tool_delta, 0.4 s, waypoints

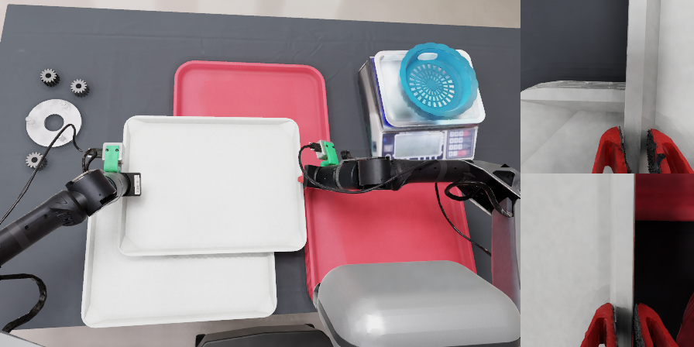R 225 902 245, -40 89 19, 91 41 3, 7. L -213 903 228, -2 94 34, 100 0 4, 10. Camera 1010, 12 95 28, 99 -13 0

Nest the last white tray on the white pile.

R391451501500500500493 L398443465500500500490
